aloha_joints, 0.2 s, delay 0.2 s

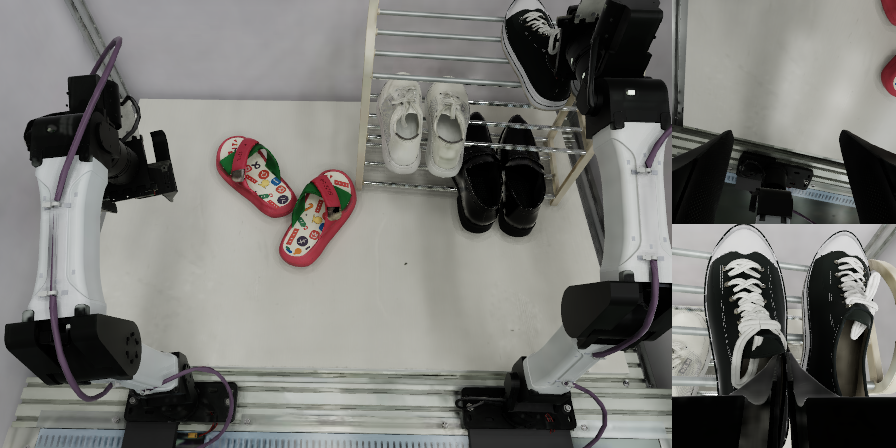R joints -2 96 116 -37 5 -10, 480 -340 437, 95 -11 -29, -5 -98 20, 3. L joints 7 83 97 -80 -5 -7, 278 357 281, 41 12 -90, 27 -96 -1, 86. Camera -170 26 975, 50 1 -86, 2 -100 0
[0.123, 1.451, 1.699, -1.394, -0.082, -0.117, 0.99, -0.035, 1.673, 2.019, -0.642, 0.091, -0.180, 0.04]

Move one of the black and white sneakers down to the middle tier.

[0.123, 1.451, 1.699, -1.394, -0.082, -0.117, 1.00, 0.019, 1.388, 1.806, -0.664, 0.117, -0.161, 0.00]
